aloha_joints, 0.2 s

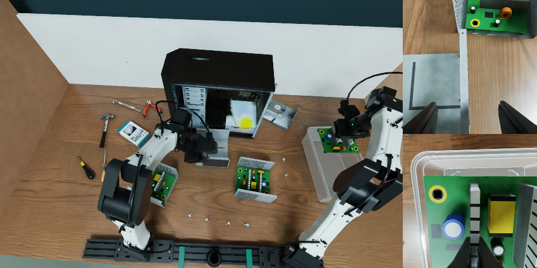R joints -27 130 130 -80 -6 -30, 431 -454 169, 21 2 -98, 5 -100 -1, 6. L joints -16 106 74 -45 40 72, 338 48 121, 1 -66 -75, -100 2 -3, 48. Camera 6 48 870, 50 3 -87, 6 -100 0
[-0.279, 1.857, 1.297, -0.789, 0.697, 1.260, 0.52, -0.466, 2.270, 2.277, -1.399, -0.102, -0.520, 0.07]

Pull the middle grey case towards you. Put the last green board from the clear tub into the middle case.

[-0.287, 1.905, 1.316, -0.773, 0.657, 1.227, 0.52, -0.466, 2.270, 2.277, -1.399, -0.102, -0.520, 0.00]
